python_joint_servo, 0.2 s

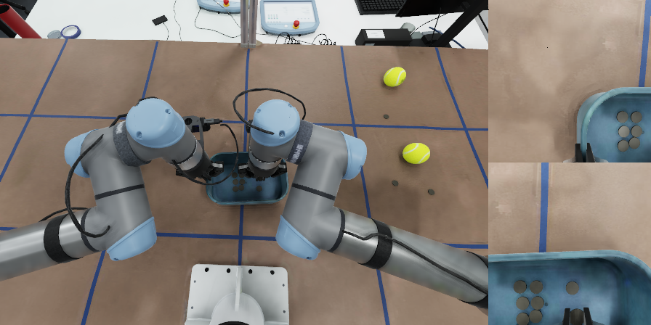R joints 25 -50 93 -90 107 70, 381 -59 53, -1 -1 -100, 4 -100 1, 18. L joints -26 -123 -100 -97 -109 -78, 372 99 68, 1 -11 -99, 7 -99 11, 7. Camera 199 -14 647, 36 1 -93, 3 -100 0
right.servo_j([0.431, -0.867, 1.619, -1.578, 1.864, 1.227])
right.gripper.move(0.018)
left.servo_j([-0.451, -2.138, -1.751, -1.694, -1.900, -1.360])
left.gripper.move(0.007)

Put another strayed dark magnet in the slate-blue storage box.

right.servo_j([0.428, -0.865, 1.619, -1.576, 1.863, 1.228])
right.gripper.move(0.000)
left.gripper.move(0.000)
